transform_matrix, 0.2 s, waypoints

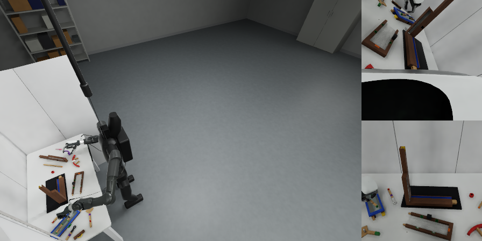R 404 -261 166, 53 80 -27, 66 -20 72, 54, tips -62 114 175, -56 192 167, -41 122 106, -58 127 97, -85 124 93. L 528 335 75, 24 29 -92, 76 -64 0, 13, tips -6 136 183, -6 168 178, 5 124 115, 24 130 113, 45 130 116. Camera -29 1224 1692, -37 -59 -72, -84 53 0
right matrix: -0.525 0.663 0.534 0.404 0.562 -0.202 0.802 -0.261 0.639 0.721 -0.267 0.166; gripper: 0.054; thumb: -0.062 0.114 0.175; index: -0.056 0.192 0.167; middle: -0.041 0.122 0.106; ring: -0.058 0.127 0.097; little: -0.085 0.124 0.093
left matrix: 0.597 0.764 0.244 0.528 0.705 -0.645 0.294 0.335 0.382 -0.004 -0.924 0.075; gripper: 0.013; thumb: -0.006 0.136 0.183; index: -0.006 0.168 0.178; middle: 0.005 0.124 0.115; ring: 0.024 0.130 0.113; little: 0.045 0.130 0.116

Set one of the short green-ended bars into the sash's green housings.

right matrix: -0.525 0.663 0.534 0.404 0.561 -0.201 0.803 -0.261 0.639 0.721 -0.266 0.166; gripper: 0.052; thumb: -0.062 0.114 0.176
left matrix: 0.601 0.761 0.242 0.530 0.703 -0.648 0.292 0.335 0.379 -0.005 -0.925 0.062; gripper: 0.019; thumb: -0.006 0.136 0.182
